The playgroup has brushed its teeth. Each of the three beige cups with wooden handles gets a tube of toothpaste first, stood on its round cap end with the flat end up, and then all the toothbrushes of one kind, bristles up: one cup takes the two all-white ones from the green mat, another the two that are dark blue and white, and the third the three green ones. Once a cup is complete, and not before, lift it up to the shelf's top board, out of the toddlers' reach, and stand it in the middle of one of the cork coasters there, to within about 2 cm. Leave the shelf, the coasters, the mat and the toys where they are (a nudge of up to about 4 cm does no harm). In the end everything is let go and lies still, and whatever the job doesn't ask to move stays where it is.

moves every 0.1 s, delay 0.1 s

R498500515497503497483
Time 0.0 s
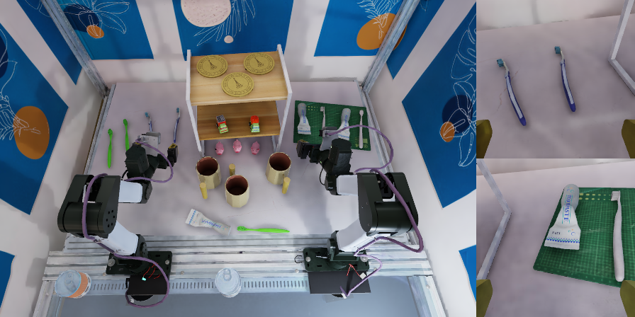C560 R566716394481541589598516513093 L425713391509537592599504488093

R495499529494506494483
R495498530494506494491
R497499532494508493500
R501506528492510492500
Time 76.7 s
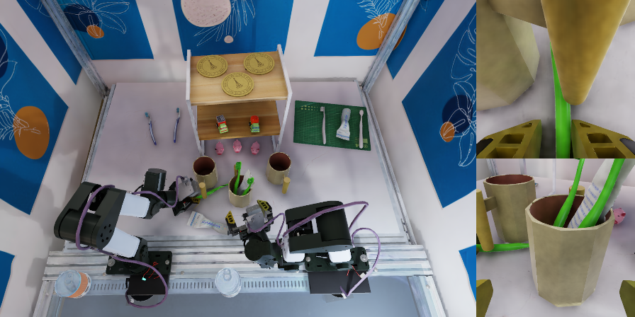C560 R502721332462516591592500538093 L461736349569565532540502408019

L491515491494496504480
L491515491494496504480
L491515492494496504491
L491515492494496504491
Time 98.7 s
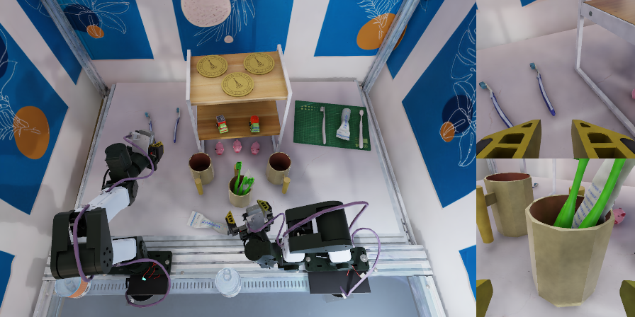C560 R502721332462516591592500538093 L427700385531535588594504466020

L485487511504496503500
L487487510504496503500
L489489508503497503500
L490489508503497503500
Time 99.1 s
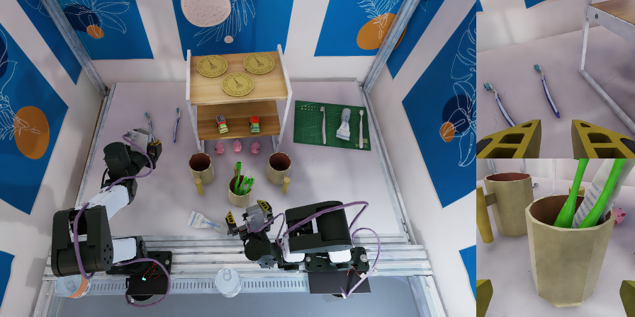C560 R502721332462516591592500538093 L426699386530534589594504467020

L490489507504497503500
L490489507503497503500
L492491506503497503500
L494494504502498502500
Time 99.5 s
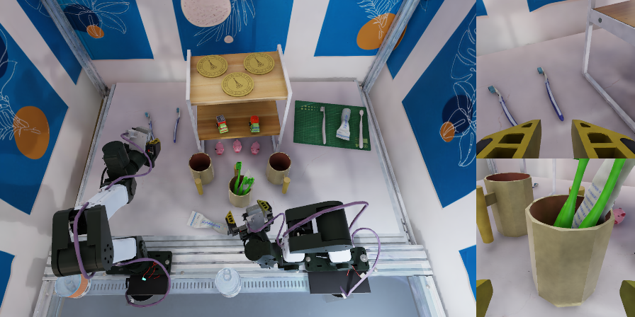C560 R502721332462516591592500538093 L424697387528532591595507469020

L497499501
hold
hold
hold
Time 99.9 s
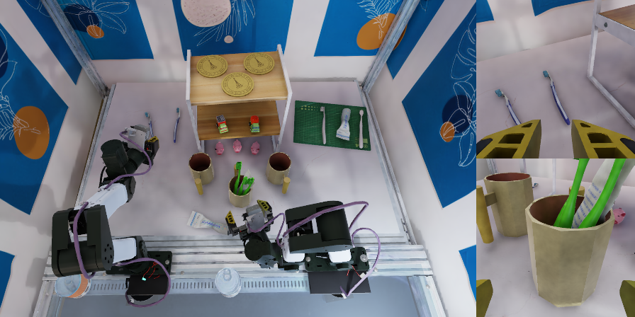C560 R502721332462516591592500538093 L424696387527532591595508469020

hold
R505497496
R510495494501499501500
R514493493
R515494492
R509493494
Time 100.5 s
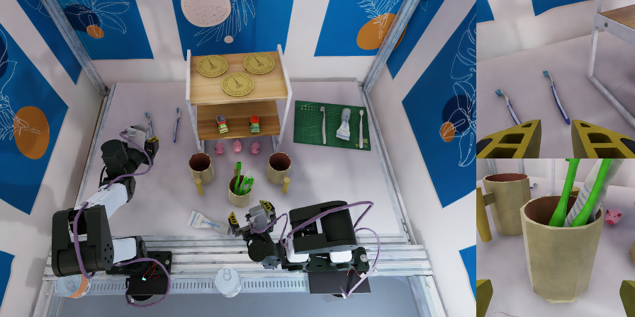C560 R505719331461515591592500539093 L424696387527532591595508469020

R506499499
R505506503
R504509505500502498500
R502511506500502497500
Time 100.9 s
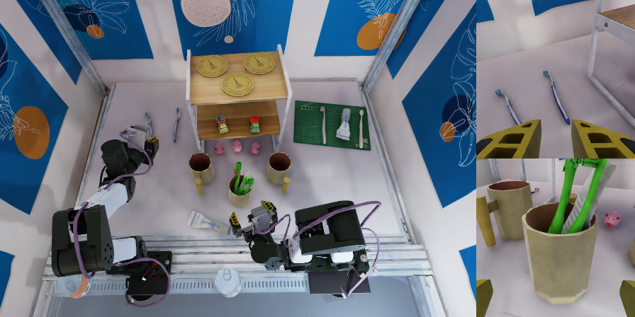C560 R505718330461514591592502539093 L424696387527532591595508469020

R501511507499502497500
R499508504
R497505501
R496506500
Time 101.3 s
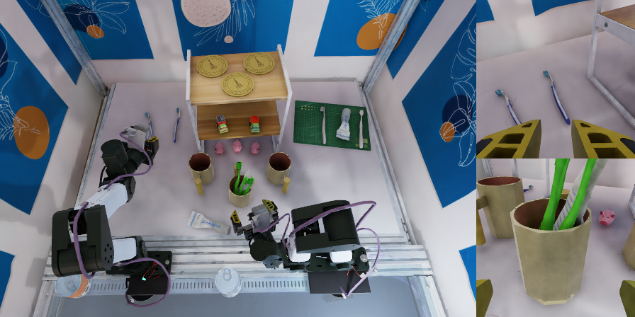C560 R506719332463515592593500537093 L424696387527532591595508469020

R497506500
R497506500
R497506500
R497506500
R498504499
R499503500
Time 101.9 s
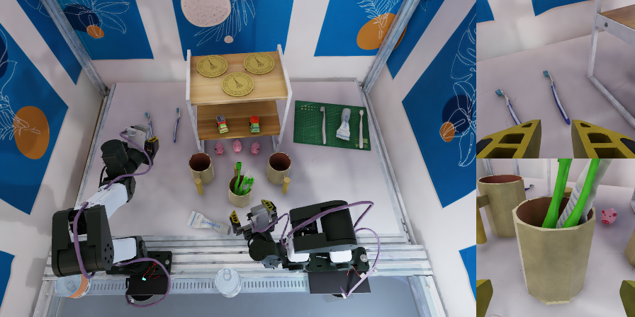C560 R505720332463515592593500537093 L424696387527532591595508469020

hold
hold
hold
hold
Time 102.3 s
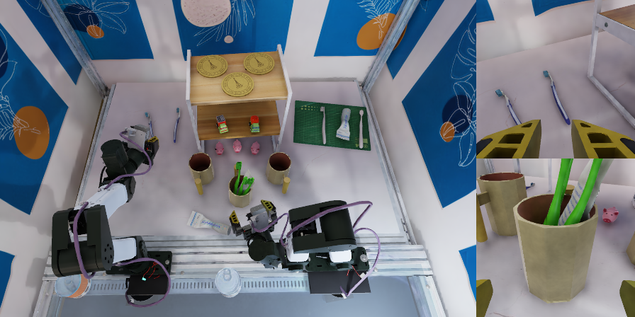C560 R505721332463516591593500538093 L424696387527532591595508469020

hold
R496505513
R491511526500501500500
R490508523
R485499521501498504500
R481492521502497506500
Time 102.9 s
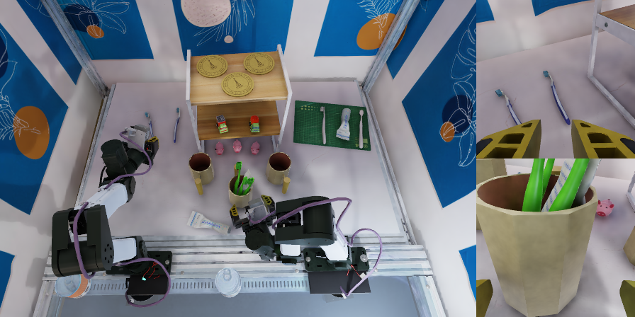C560 R505727340467519593594497534093 L424696387527532591595508469020

R481492523502497505500
R485492523502497504500
R487491515502496503500
R489491511503496502500
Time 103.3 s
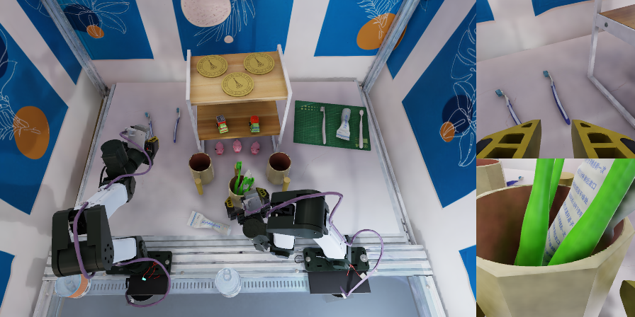C560 R501727348467518593594499534093 L424696387527532591595508469020

R491492506503497502500
R492492503503497502500
R494492501502498502500
R496491500502498503500
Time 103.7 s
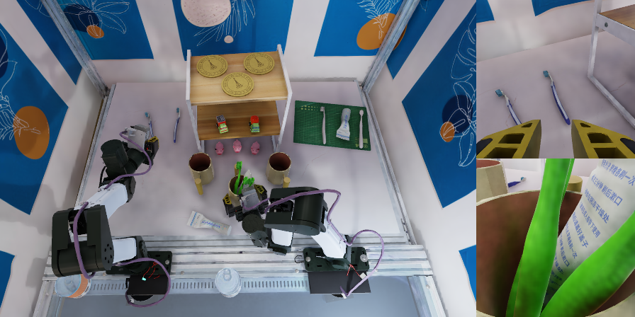C560 R499727349466518592594499535093 L424696387527532591595508469020

R497491500502499502500
R498492499502499502500
R498492499502499502473
R498492499502499503473
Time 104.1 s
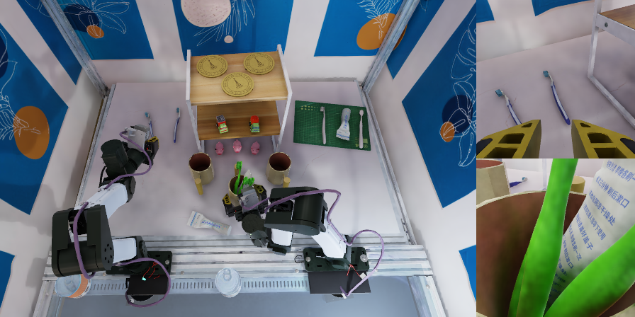C560 R499727349465518592593499536081 L424696387527532591595508469020

R498492500502499503485
R498492500502499503485
R499492500502499503485
R500486499502500503490
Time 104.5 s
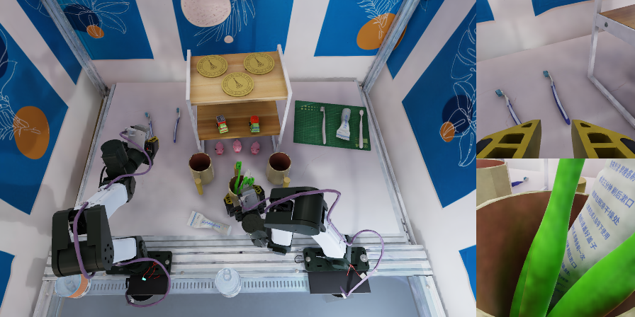C560 R499727349464518592593498537082 L424696387527532591595508469020

R501481498502500503490
R501473498501501503490
R501465499501501504490
R500465500501501503490
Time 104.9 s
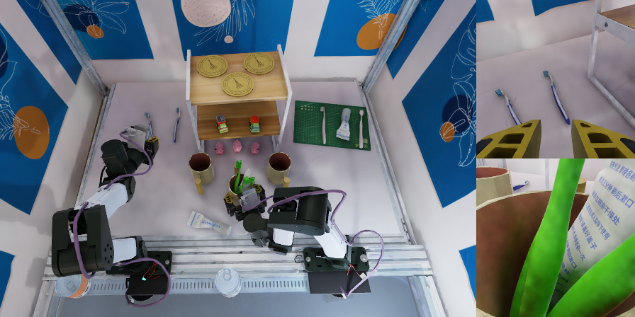C560 R498719349463515592593501537082 L424696387527532591595508469020

R502474499
R504486499499501497490
R504491499499501496490
R503494499499501497490
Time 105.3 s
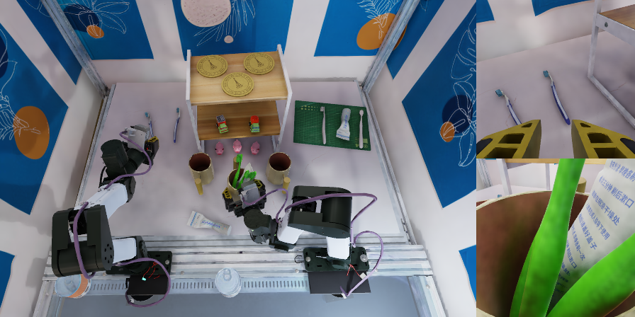C560 R498715349463515592593501537082 L424696387527532591595508469020

R503495499
R502495499
R502493499
R501492499
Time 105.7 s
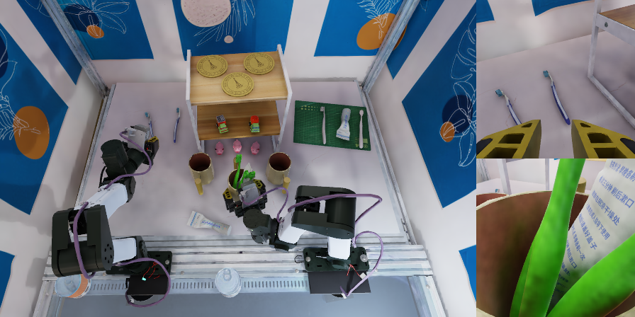C560 R499716349464517592593498537082 L424696387527532591595508469020

R501491499
R501492500
R501495500
hold
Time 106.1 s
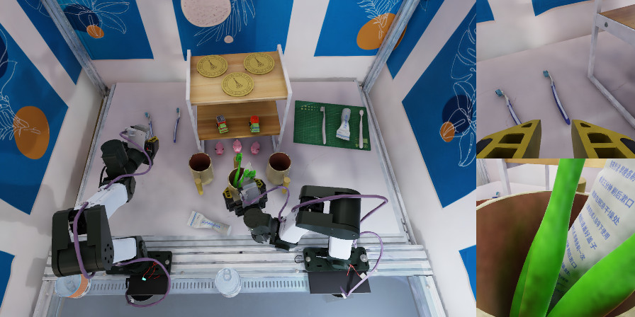C560 R499713349464516592593499537082 L424696387527532591595508469020

hold
hold
hold
hold
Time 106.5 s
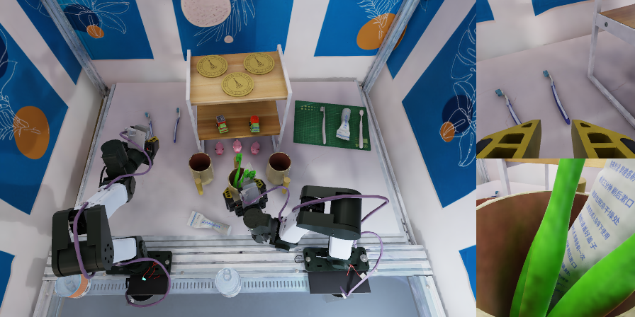C560 R499714349464516592593499537082 L424696387527532591595508469020

hold
hold
hold
R498483499
R498467499
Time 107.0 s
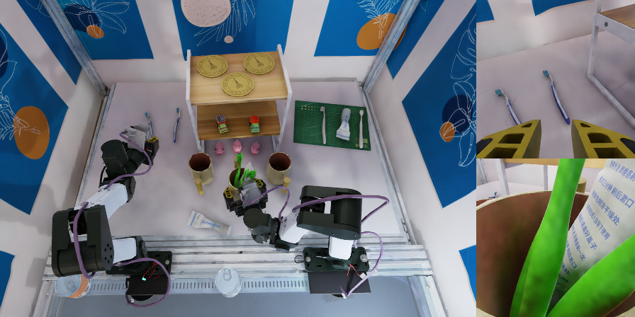C560 R499713349465517592593499536082 L424697387527532591595508469020

R496447497501499502490
R493440496
R492441494499498497490
R493445494498497493490
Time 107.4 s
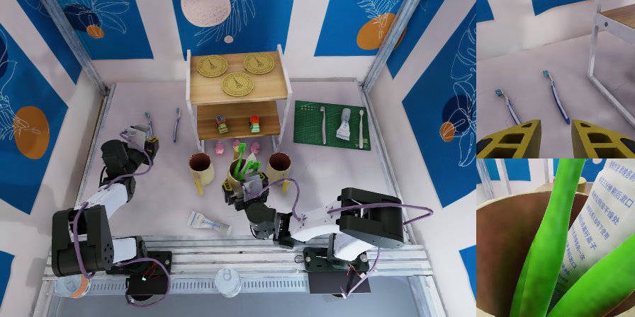C560 R498691348462510592593507537082 L424697387527532591595508469020

R496448494498497491490
R498449494498497490490
R499449495498497490490
R501447496498497490490
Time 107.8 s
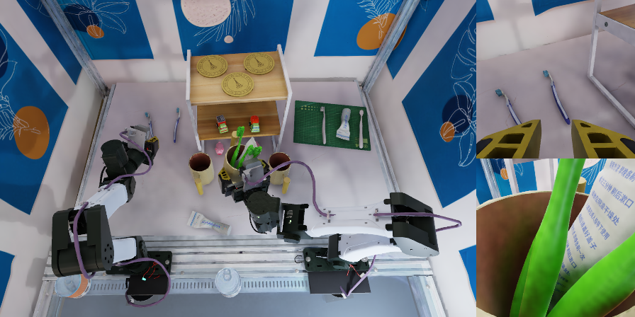C560 R497669346460511591592507539082 L424697387527532591595508469020

R503444500499497491490
R504443502499497492490
R505444506499497492490
R505444509499496492490
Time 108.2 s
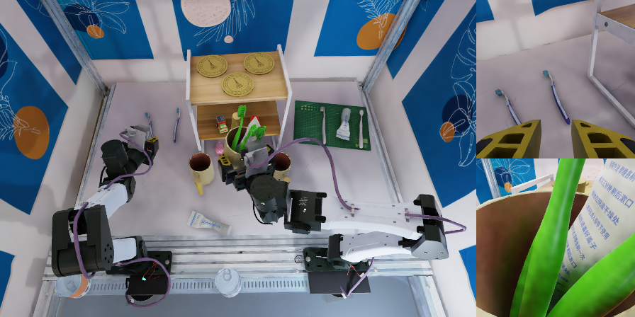C560 R499648346460511591592507539082 L424697387527532591595508469020

R506446517499496492490
R505447523499496491490
R500454532499495491490
R493463538499494489490
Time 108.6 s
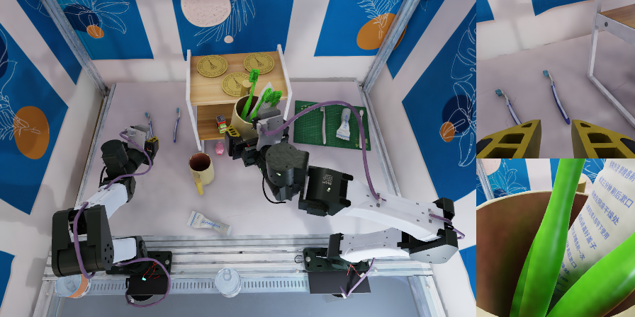C560 R506624353463509592593510536082 L424697387527532591595508469020

R488480540498493488490
R484489539498491488490
R483494537498490490490
R484495539499490492490
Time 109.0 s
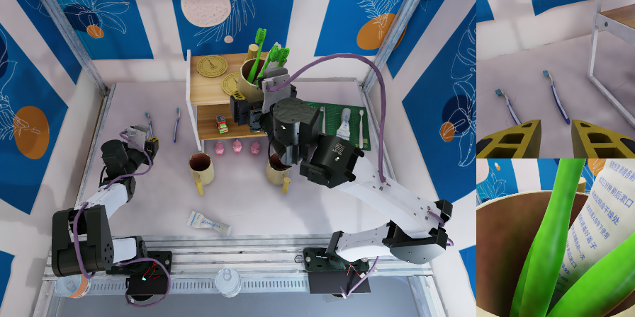C560 R507616367465512593593505535082 L424697387527532591595508469020

R486494541500491494490
R488494543501491496490
R489496544501491497490
R490497545502491497490
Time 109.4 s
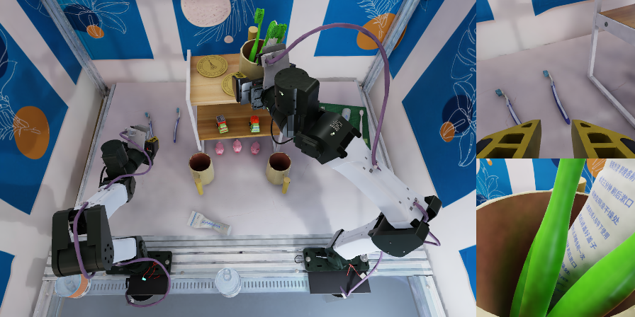C560 R509615380464515592593503536082 L424697387527532591595508469020

R490498544502491498490
R491500545503491498490
R492501546503491499490
R493500546504491500490
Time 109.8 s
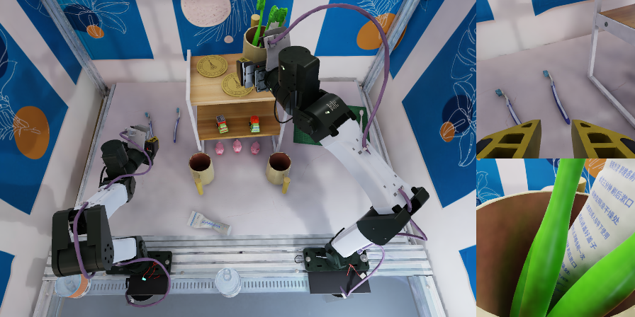C560 R511618394464519591593501537082 L424697387527532591595508469020

R493499546505491501490
R493498546506490501490
R494496545508490502490
R494496546509491503490
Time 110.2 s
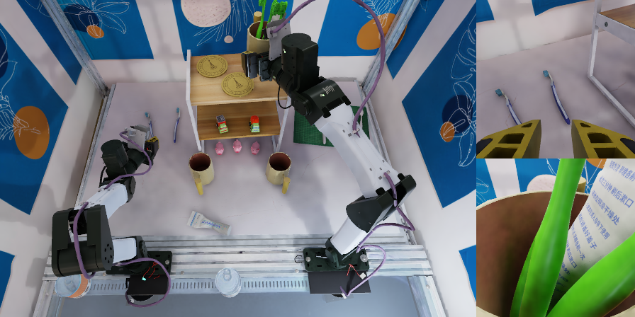C560 R514624407462523590592501539082 L424697387527532591595508469020

R494497546510491503490
R492491535510491503490
R491489530511492502490
R491486527511492502490
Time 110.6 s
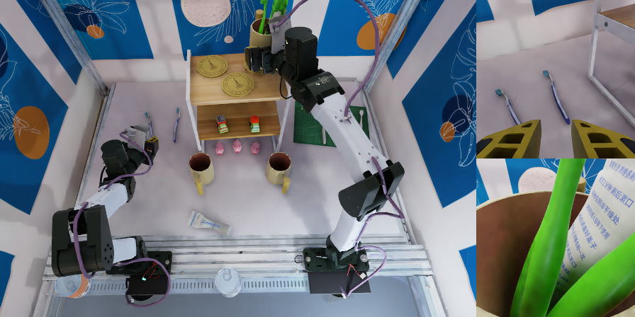C560 R515630417461525589592502540082 L424697387527532591595508469020

R491491522512493503490
R492497518511494503490
R492501513510494502490
R492504510508494501490
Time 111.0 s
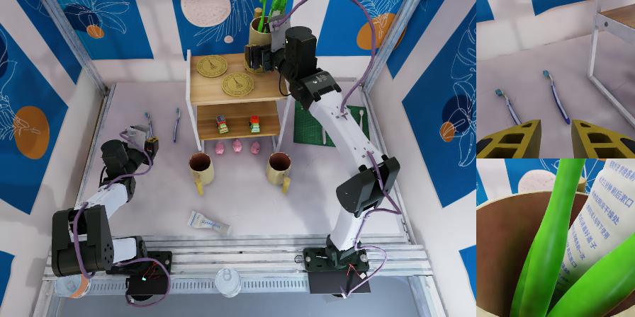C560 R515633421459523588591502542082 L424697387527532591595508469020

R494497507510495502490
R496490506511495503490
R497487505511495503490
R498483502510495502490
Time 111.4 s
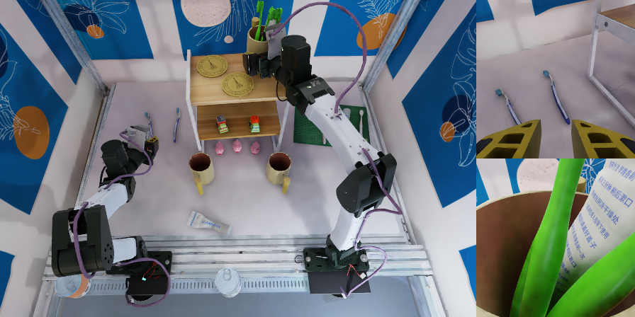C560 R514638422458522588590502543082 L424697387527532591595508469020

R498486501509496502490
R499489501508496501490
R499492501508496501490
R498492501507496501490
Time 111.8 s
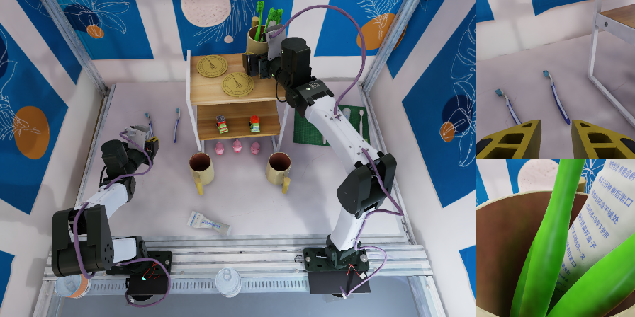C560 R514639422458520588590502543082 L424697387527532591595508469020

R498492502507496501490
R498492502506496500490
R498492502505496500490
R498492502505496500490
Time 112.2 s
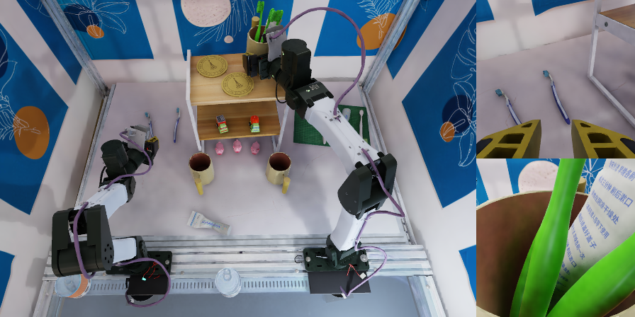C560 R514639422458519589590502543082 L424697387527532591595508469020

R498492502505496500490
R498492502505496500490
R499492501505497501490
R499492501504498501490
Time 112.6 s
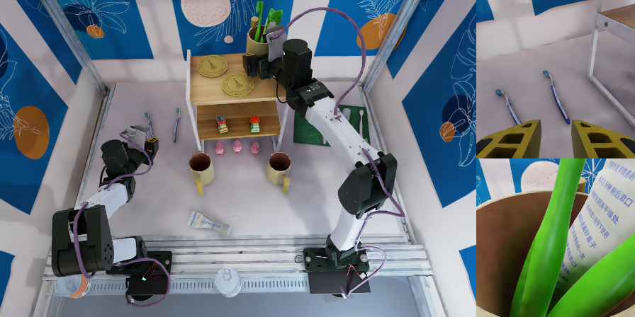C560 R513638423455517588589501545082 L424697387527532591595508469020

R499492501503499501490
R499493500
R500494500
R500495500
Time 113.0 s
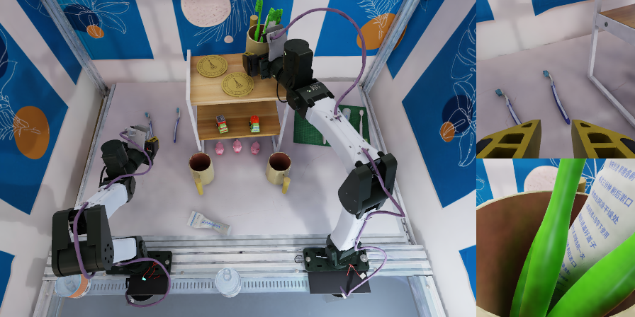C560 R513638423454515587589500546082 L424697387527532591595508469020

R500496500
R500497500
R500497500
R500497500
R500497500
R500497500
R500497500
hold
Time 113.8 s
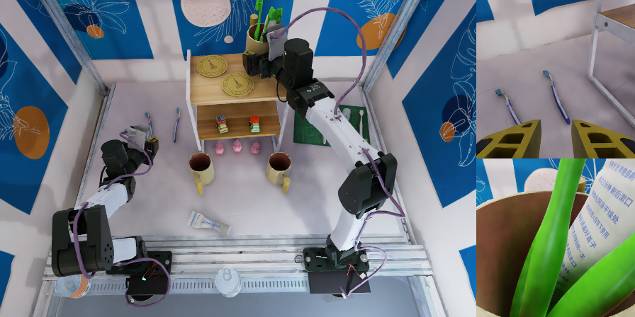C560 R513637423454515588589500546082 L424697387527532591595508469020

hold
R501502500
R500502500
R500503500
R500502500
R501506500
R500510500
R500510500499500500514
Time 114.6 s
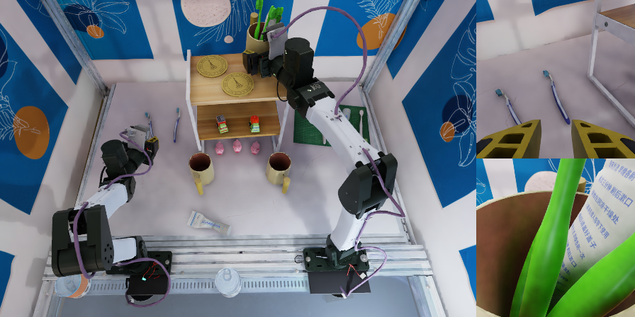C560 R513636423454514588589500546082 L424697387527532591595508469020

R500510500499500500513
R500510500499500500510
R500518499496500498500
R500523499494500498500
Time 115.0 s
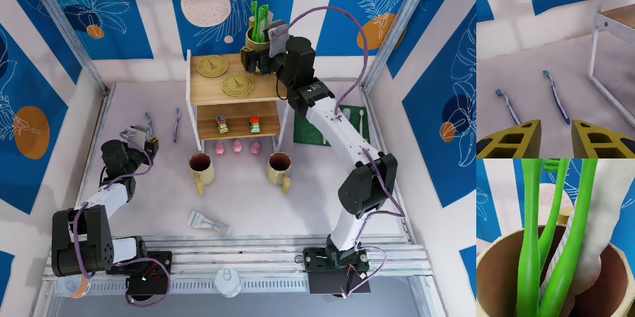C560 R513633423454508588589500546093 L424697387527532591595508469020

R500523499494500497500
R507517487494500498500
R514508474496500498500
R514500472
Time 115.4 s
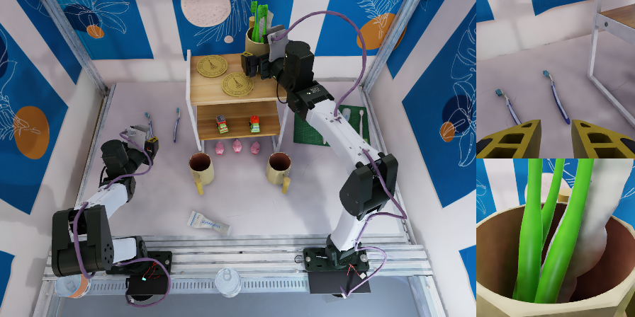C560 R514638420454513588589500546093 L424697387527532591595508469020

R517492468
R518495467497500498500
R519505466494499496500
R514510463489497491500
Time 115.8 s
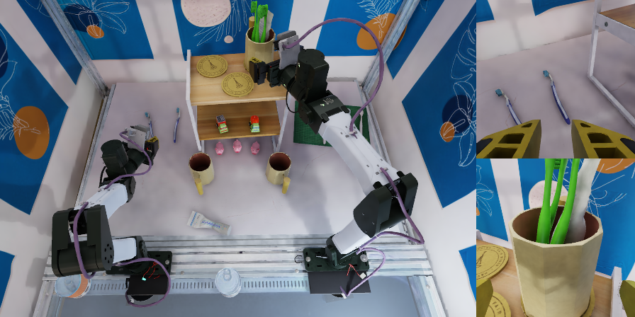C560 R520631408454510588589500546093 L424697387527532591595508469020

R508515460485494485500
R502520469485493485500
R492522467484492484484
R484523463483491483484
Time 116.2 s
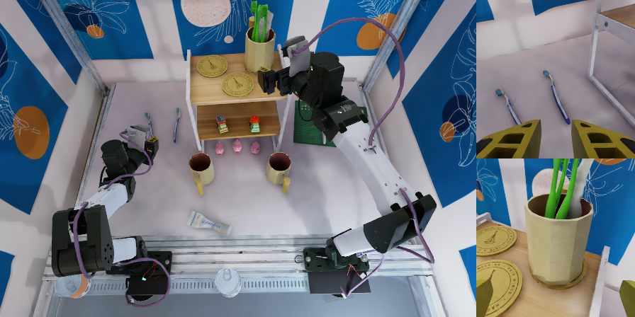C560 R524631399453521586587495549086 L424697387527532591595508469020

R482521463484491484491
R482522462485491484500
R484527463485493483500
R485528466485494483500
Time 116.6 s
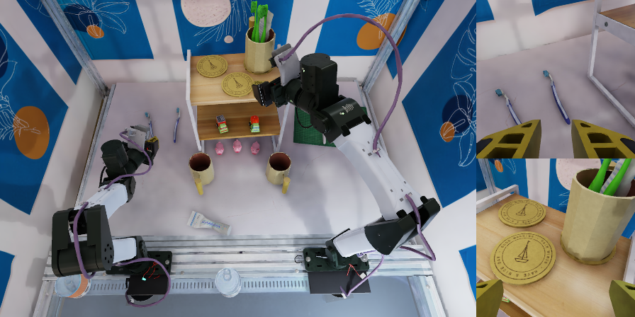C560 R516634387447537576580492559077 L424697387527532591595508469020

R483529466485494482500
R483532469486495482500
R481538472485495481500
R479547475484495480500
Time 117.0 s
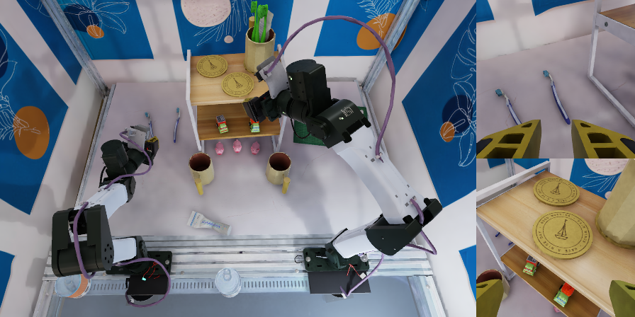C560 R509636375445548568573489567077 L424697387527532591595508469020

R479550477484496479500
R479549475484496479500
R488538483488498483500
R489537483488499485500
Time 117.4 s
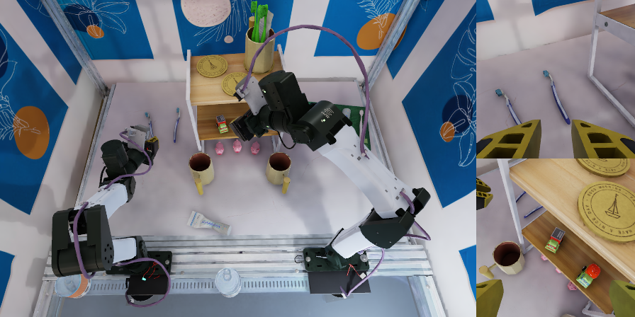C560 R500646367448563558565486574077 L424697387527532591595508469020

R488539482488499485500
R480543477487498484500
R484538482489499486500
R486540483489500485500
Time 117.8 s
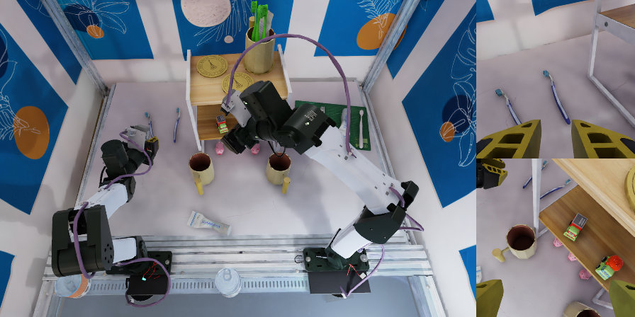C560 R494653360451572550560486579077 L424697387527532591595508469020

R487540483489500485500
R482543478488499484500
R487538483490499485500
R489540483490500485500
